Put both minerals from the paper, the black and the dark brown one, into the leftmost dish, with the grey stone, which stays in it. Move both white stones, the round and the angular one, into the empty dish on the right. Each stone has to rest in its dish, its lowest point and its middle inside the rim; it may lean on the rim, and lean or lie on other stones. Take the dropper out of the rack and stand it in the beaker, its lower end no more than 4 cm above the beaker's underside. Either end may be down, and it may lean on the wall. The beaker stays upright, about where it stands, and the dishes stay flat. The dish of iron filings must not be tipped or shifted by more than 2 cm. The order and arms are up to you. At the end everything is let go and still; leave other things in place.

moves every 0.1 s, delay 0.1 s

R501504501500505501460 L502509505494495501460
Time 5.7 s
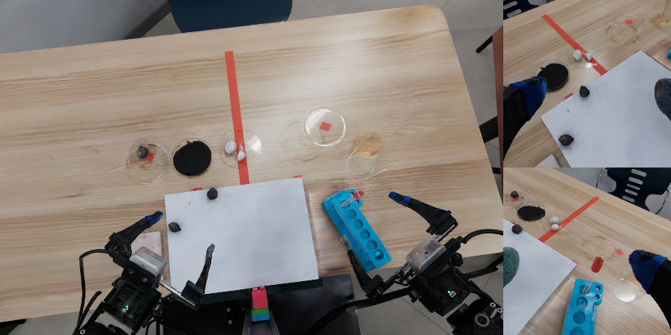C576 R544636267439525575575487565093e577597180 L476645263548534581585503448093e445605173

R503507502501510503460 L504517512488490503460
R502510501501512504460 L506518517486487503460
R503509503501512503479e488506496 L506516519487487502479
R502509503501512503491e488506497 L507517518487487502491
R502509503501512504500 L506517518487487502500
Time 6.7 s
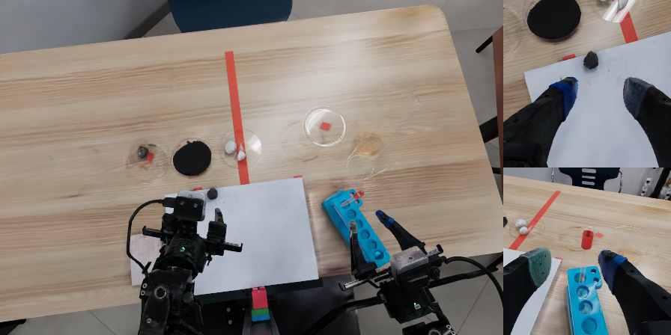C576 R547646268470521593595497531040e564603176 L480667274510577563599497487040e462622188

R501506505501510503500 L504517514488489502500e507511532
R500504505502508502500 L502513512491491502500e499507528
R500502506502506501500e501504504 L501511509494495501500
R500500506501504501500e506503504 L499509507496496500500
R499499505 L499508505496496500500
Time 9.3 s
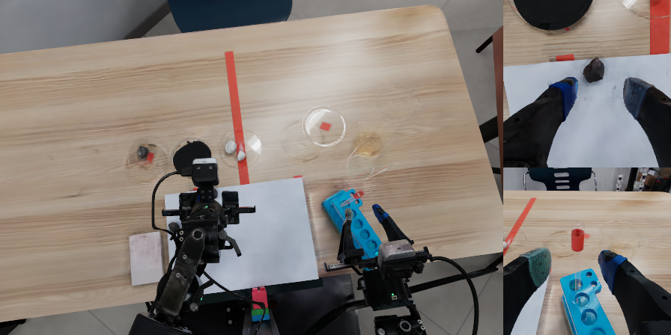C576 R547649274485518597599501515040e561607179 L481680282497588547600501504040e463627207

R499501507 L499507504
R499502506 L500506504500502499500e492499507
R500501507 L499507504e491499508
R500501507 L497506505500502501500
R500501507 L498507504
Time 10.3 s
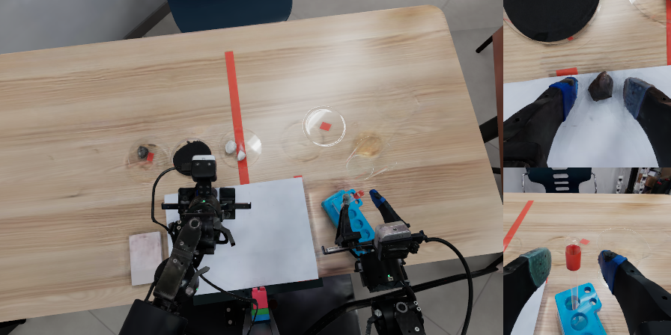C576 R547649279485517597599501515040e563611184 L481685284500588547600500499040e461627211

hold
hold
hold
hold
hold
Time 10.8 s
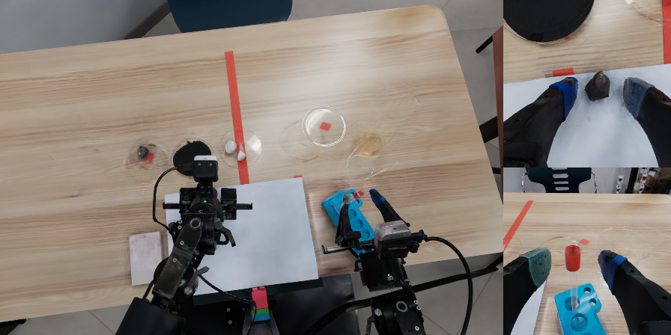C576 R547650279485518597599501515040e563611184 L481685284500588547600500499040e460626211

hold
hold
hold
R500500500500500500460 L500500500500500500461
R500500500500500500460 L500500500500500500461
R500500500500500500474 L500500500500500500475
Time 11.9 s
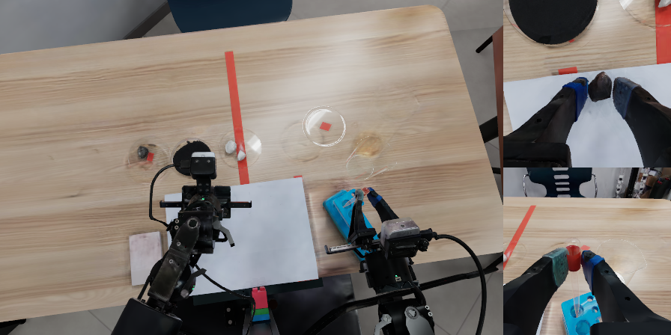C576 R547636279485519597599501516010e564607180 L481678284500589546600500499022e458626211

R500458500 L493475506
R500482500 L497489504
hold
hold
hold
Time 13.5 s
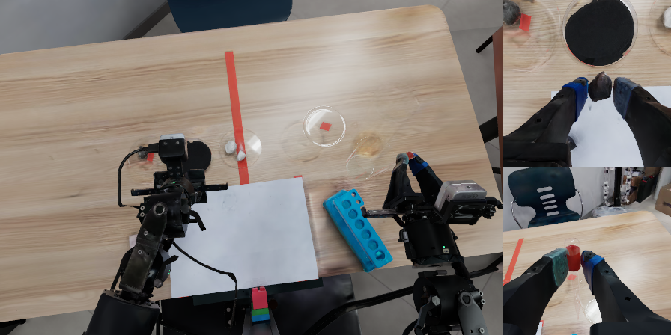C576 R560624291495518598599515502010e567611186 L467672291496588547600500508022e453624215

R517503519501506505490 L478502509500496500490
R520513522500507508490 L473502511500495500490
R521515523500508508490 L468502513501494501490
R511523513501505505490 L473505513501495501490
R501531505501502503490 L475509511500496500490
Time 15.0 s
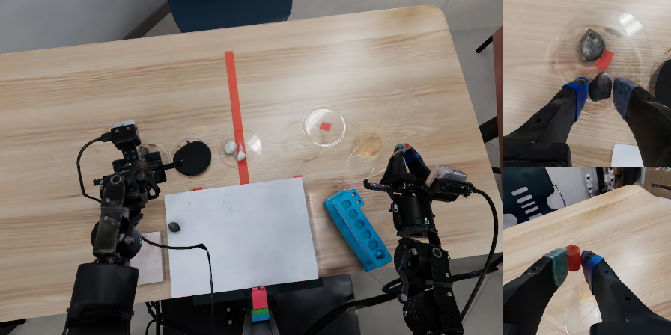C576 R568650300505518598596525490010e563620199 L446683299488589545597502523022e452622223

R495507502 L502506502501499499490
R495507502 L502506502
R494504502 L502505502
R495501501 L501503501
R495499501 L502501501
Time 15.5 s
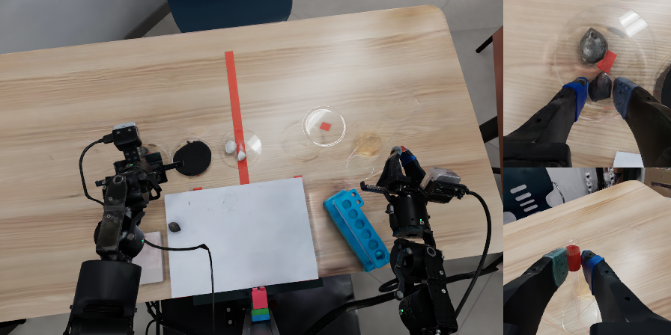C576 R568653300505519598596525490010e562621200 L446685299487589545597502525022e452622224

R495498502 L502500501
R495499501 L502500501
R495499501 L502500501
R496499501 L502501501
R495499501 L502501501
R496499501 L502500501
R496499501 L502500501
R496499501 L502500501
R496499502 L502501501
R496499502 L502501501
R496499501 L502500501
R496499501
R496499501
R497499501
R497499501
R497499501
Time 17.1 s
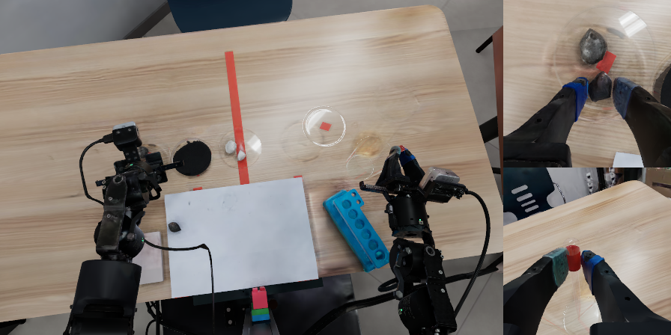C576 R568653300505518598596526491010e562621200 L446685299488588545597501524022e452622224

R497499501
R497499501
R497499501
hold
hold
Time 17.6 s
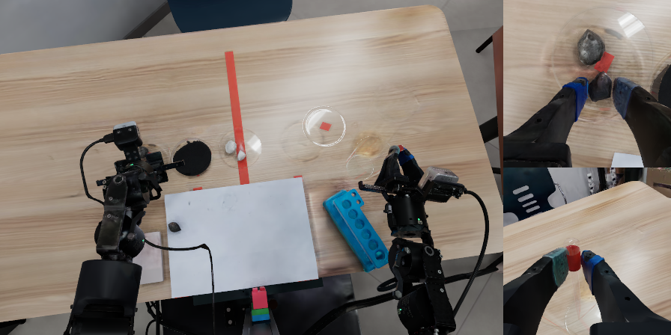C576 R567653300504518598596526491010e562621200 L446685300488588545597501524022e452622224

hold
hold
R500500500500501500530 L500500500500500500517
R500500500500501500530 L500500500500500500517
R499492488496496497523 L500494499500499500515
R499485476492491494505 L500488499500498500500
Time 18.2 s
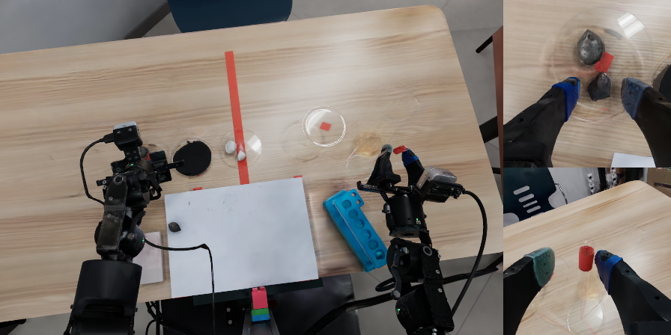C576 R565652299502519598596526493038e563619198 L447684300488588546597500524038e452622224

R491485472490488492500 L500480497500497501500
R482489476489488492500 L499477495499496501500
R472500489489487492500 L500478490500496501500
R467508500490487492500 L503480486500495501500
R477508504493492495500 L504489486499497500500
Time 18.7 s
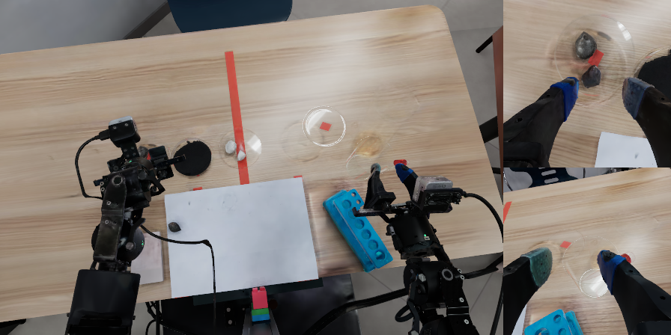C576 R556650291486537592599513510038e568614192 L449674297486588545595500531038e452623220

R477506505494492495500 L505494485500498500500
R472511506491490493500 L506497479500496501500
R476507505494491495500 L505499481499497501500
R477506506494492495500 L507500481499497500500
R473512506491490492500 L508499479499496500500e514505481
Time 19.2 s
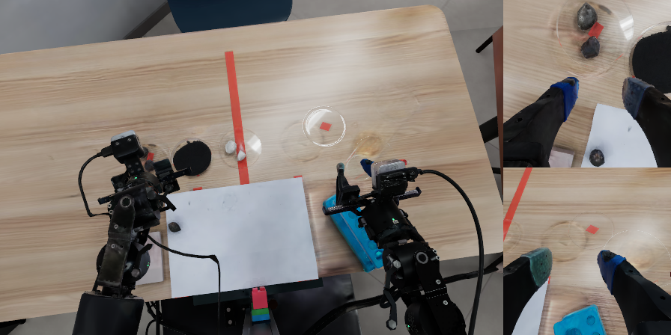C576 R544654293477549584597507523039e569617199 L451672290483587545594500535038e453624213

R477508506494492495500 L508500481e517505484
R478508506494492495500 L511500482499497499500
R474513505490490493500 L510499480500497500500
R477508505493492495500 L509500482
R477508505494492495500 L509500481499497499500e516502484
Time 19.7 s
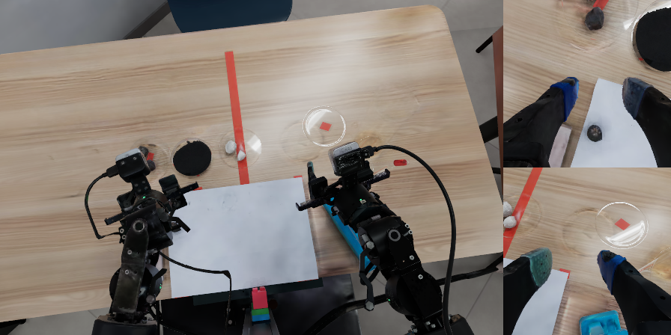C576 R530658296469561573592501538039e568621209 L455672281481588544592501539038e458626205

R472513504491490493500 L509499479499496500500e521501481
R476509504493492495500 L510501481498497498500
R476508506493492495500 L509500482499497499500
R472513504490490493500 L509498480500496500500
R476508505493492496500 L508499482499497500500
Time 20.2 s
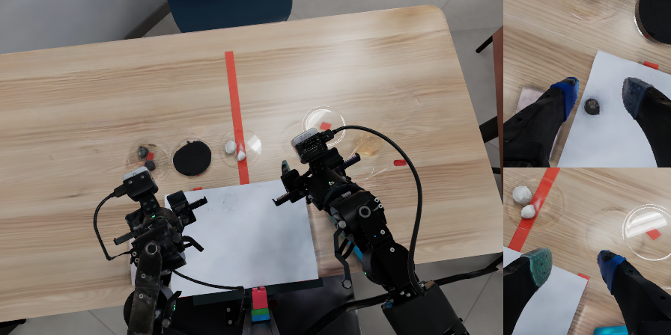C576 R517663298466574558585498553039e562623220 L459672273478588542589501545038e464625197

R477509505494492495500 L509499483500497500500e515497484
R473514504491490493500 L509498481500496500500e519495481
R475509504493492496500 L510500482499497499500
R479509505493493496500 L505503486500497500500
R481514504492492494500 L505505487501497500500
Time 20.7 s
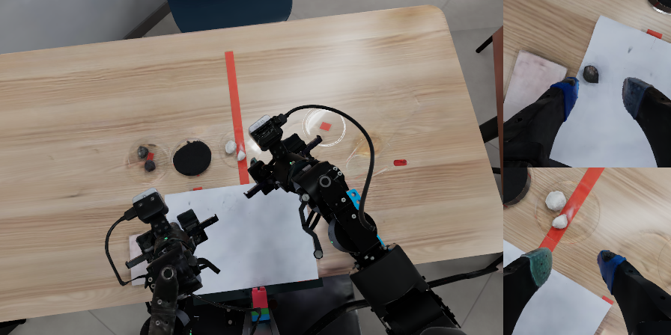C576 R506668300465582544577498564039e554624231 L463672266476588541587501549038e470624190

R478512504493491495500 L506507485499497500500
R488507502495496497500 L504504491
R496510502496498497500 L501505498
R496513502497498497500 L498507502
R495513502497497497500 L498509501500499500500
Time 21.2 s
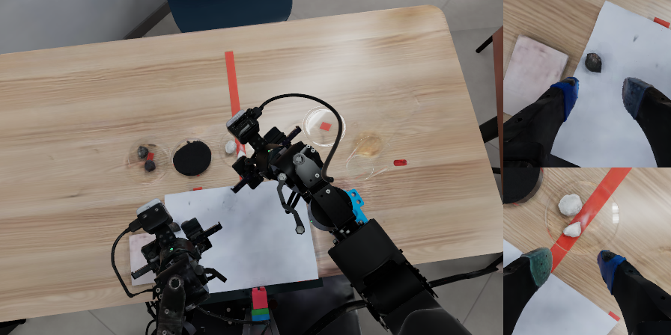C576 R499672302466587535571499571039e548622239 L465674262475588540586501551038e472623188

R495510502497497498500e499494513 L498506502
R497508503498498499500e501494513 L498505502
R500507503499499498500 L499504503500499500500
R504509503498500497500 L498504503
R500508503 L499504502
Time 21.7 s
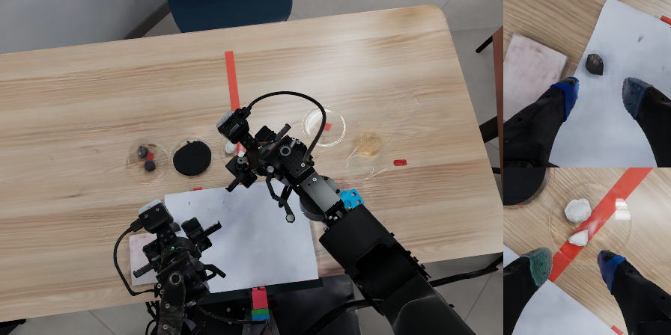C576 R497677303468590530567500574039e546620244 L464677263475588540586501552038e472623189

R497506502498499499500 L498504502
R498504500 L499502501
hold
hold
hold
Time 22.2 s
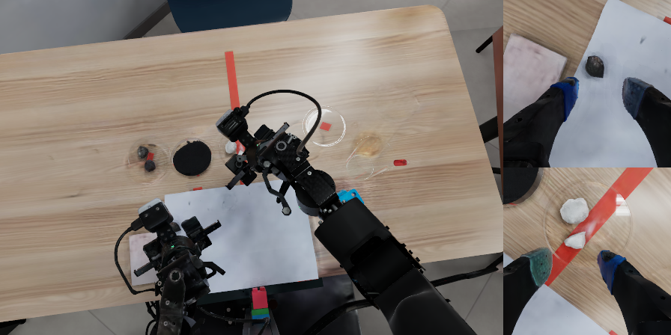C576 R496678303468590528566500575039e544618246 L464678263475588540585501552038e472623190

hold
R499506501500501500493 L498505504
R497510502500502500493 L496510506
R497509501 L496509504
R498508501500502500500 L497508502
R499507503 L498507503
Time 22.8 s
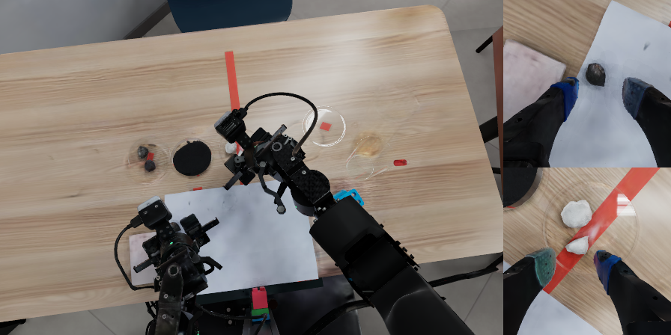C576 R495681304468590529568501574032e542618247 L463681265475588540585501552038e472624191

R499507501500502500500 L497508503
R499507502500502499500 L497507503
R499507502e498495507 L497507502
R499505501500502499500e500495507 L498505502
R501504502 L499504501
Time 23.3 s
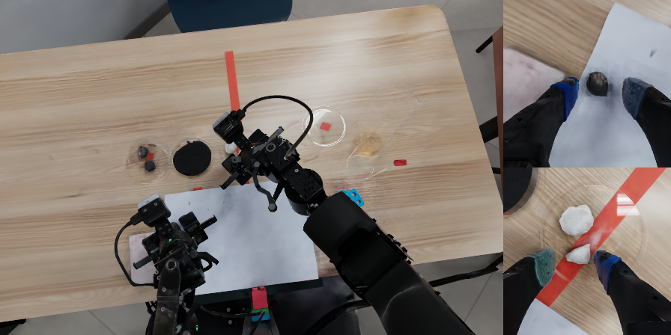C576 R493684304468590530569501572032e540616248 L461685266475588540585501552038e472625193

R503504502 L499503502
R503504500 L500502501
hold
hold
hold
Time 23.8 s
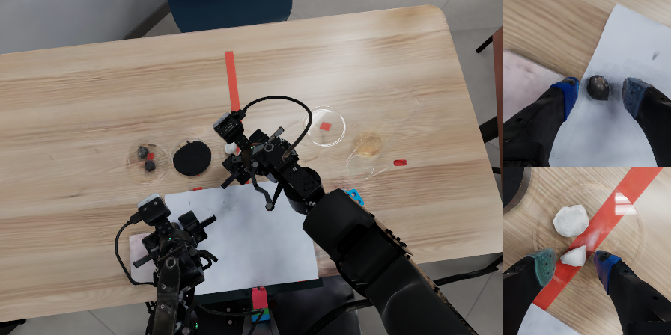C576 R494685305469590530570500572032e540616249 L461685267475588540585501552038e472625194

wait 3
R500500500500501501467 L500500500500500500462
R500499500500500501467 L500500500500500500462
R501500500500500500479 L500500500500500500476
R501500499499500500479 L500500500500500500482
R504477500499500500479 L499476503500500500482
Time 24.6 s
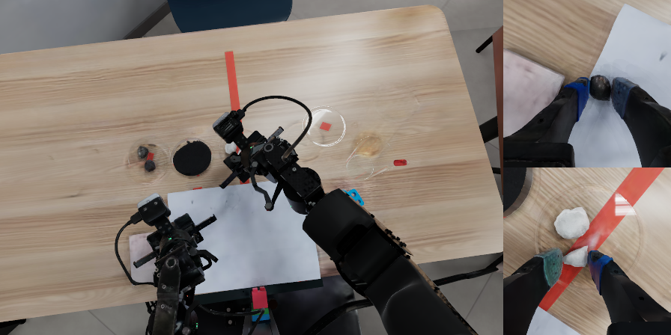C576 R494685305469590530570500571021e541616249 L461685267475588540585501552019e471625194

R507454502 L497453506500500500482
R505463506 L497461508
R503486504e510499502 L497485504
R503501498 L500499498
R505501501 L499500497
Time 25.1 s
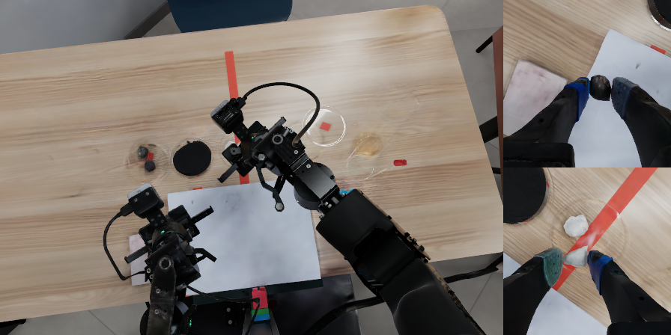C576 R494674305468590529570501572021e545617249 L461674269475588541585500552019e470625194

R503499503 L499501497
R503500502 L499501497
R503500501 L499500498
R503500501 L499500497
R503500501 L498500498
R503500501 L498500498
R503500501 L498500498
R503500501 L499501497
R503500501 L499501497
L499500498
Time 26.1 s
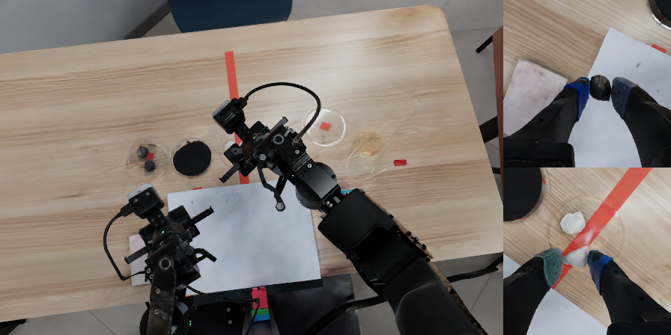C576 R495674305468590530570501572021e546616249 L461674269475588541585500552019e470625194

hold
hold
hold
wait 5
R514499505500503500490 L497500512500502500490
R528498509500506499490 L494499525500505500490
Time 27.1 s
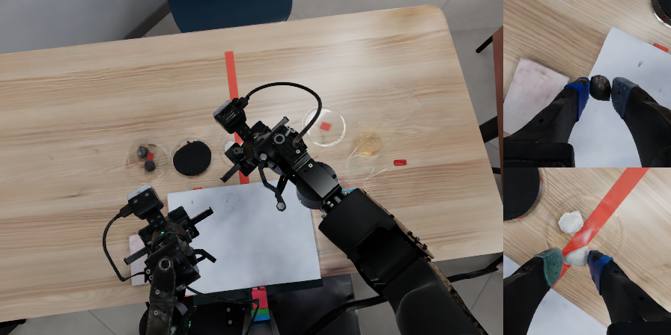C576 R496673306468590530570501571021e548616249 L461674269475588540585501552019e469625195

R528499508500506499490 L494498525501505500490
R526501506499506500490 L493497526501504500490
R529500507498507500490 L494499529499506500490
R537499510499508499490 L491497536500507500490
R538499511499507499490 L491497536501507500490
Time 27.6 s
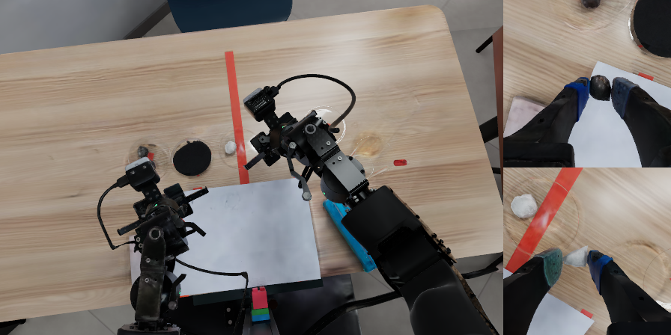C576 R512672312474590534579500562021e554616249 L458673283480588542591500542019e465627207

R536499510499507500490 L490498535501506500490
R536499510499507500490 L491498535500506500490
R537501511499508499490 L491500535501507501490
R536503512499508499490 L491502535501507500490
R532502512499507500490 L492505531500506500490e488491529
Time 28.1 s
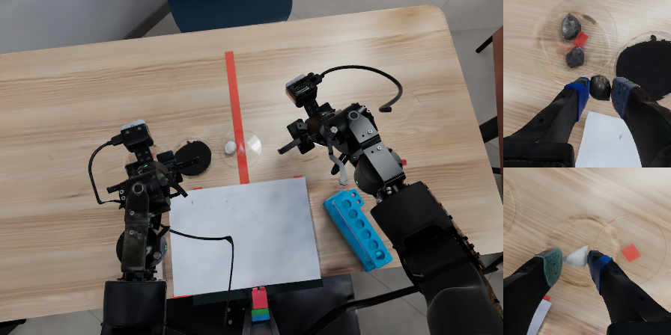C576 R529672317479592534585500552021e560614249 L454674298485589544595501531019e461625220

R522501508500504500490 L494502522501503500490e489492520
R512509505500503500490 L496508513501503501490
R504515503500502501490 L499514507
R502518502499502500490 L499515505500502500490
R499514501500501500490 L501511506500502499490
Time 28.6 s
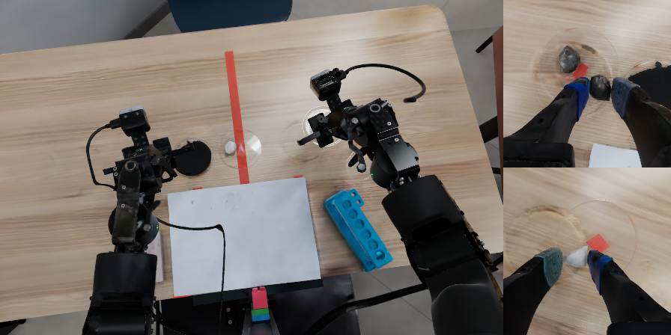C576 R537676320481592535589500547021e561613251 L451678304485588545596502528019e458623227

R499511501 L501508506501502499490
R500510500500501500490 L503507505
R499509501 L504507504501502499490
R498508501 L504506505
R498508501500500500490 L503505506
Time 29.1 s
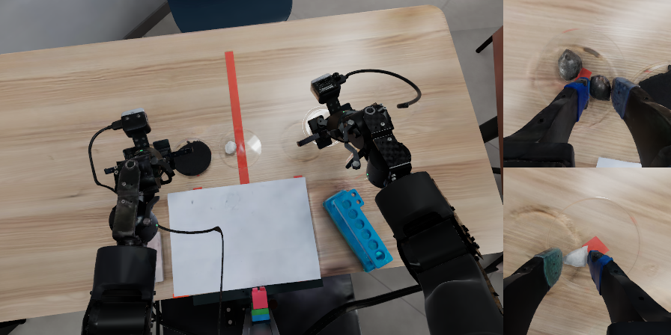C576 R538681320482592536590500544021e558612252 L450682305486588545597502526019e458622229

R499508500 L504504505e496497506
R498505499 L504502504e496497504
R497502499 L501500503
R496501500 L497499503
R497501500 L498498503
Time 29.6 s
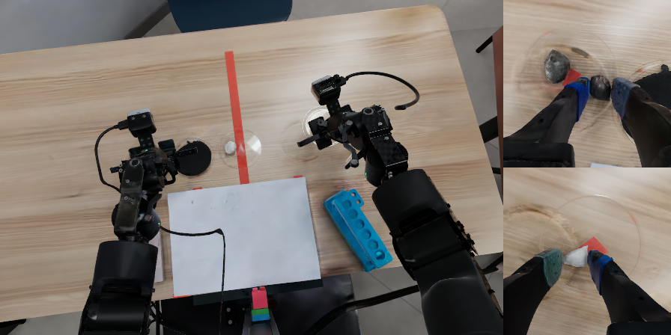C576 R538683321482592536590500543021e557612253 L452684306489589545597500524019e458622230

R497500500 L499498503
R497500499 L499498503
R497501499 L499499503
R497502499 L499498503
R498502499 L499498503
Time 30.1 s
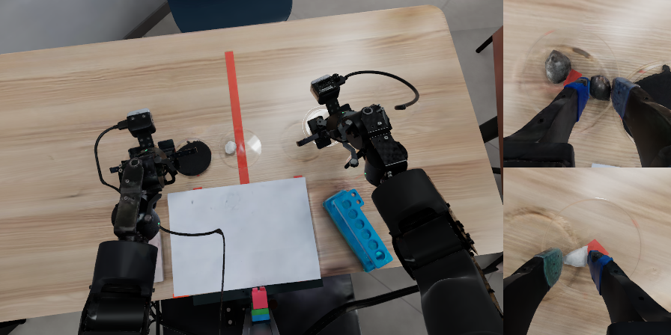C576 R538682321482592536590500544021e557612253 L452684306488589545597500524019e458622231

R498502499 L499498503
R497501499 L499499503
R496501499 L500498503
R497501499 L500498503
R497501499500500500522 L500498503501501500514
R497501499500499500522 L499498503501501500509
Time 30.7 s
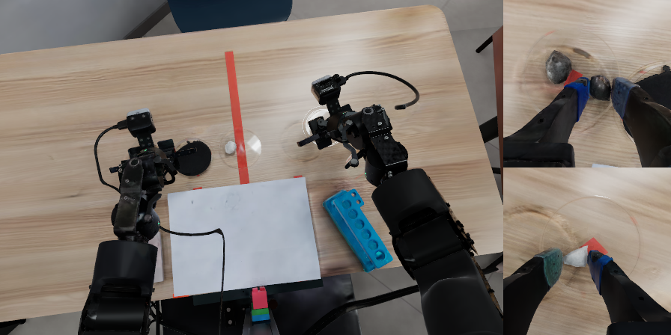C576 R538682321482592536590500543023e558612252 L452684306488589545597500524020e458622230

R497484497502500501518 L499487501501500500507
R497468495504501501500 L501475500
R485471492506502502500 L502468498
R472483487505501503500 L502469495
R465492482503500503500 L502472494
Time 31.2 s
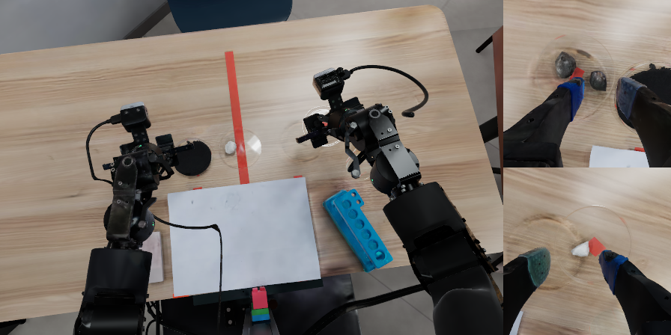C576 R534672319482589543591499541041e562615247 L452673304488588545597500525028e455622227

R464497483504500503500 L503473492
R463501483504500502500 L504474488
R461504481504501502500 L504474486
R473503488503500502500 L503484492
R474503488502500502500 L501494499
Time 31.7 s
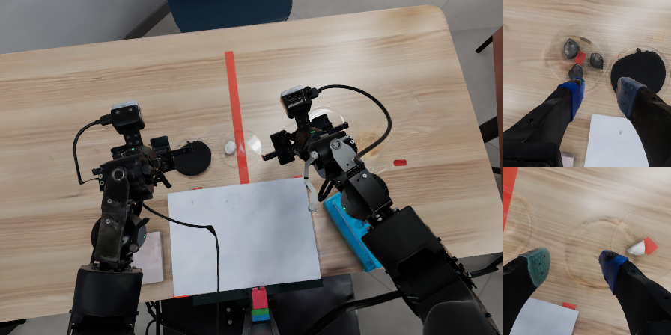C576 R518671311479585548592500540041e558619241 L454662300488588546597500524028e453623223

R471502487503501501500
R460503482504500503500
R472502486503500503500
R476503487502501501500
R472502488504501501500
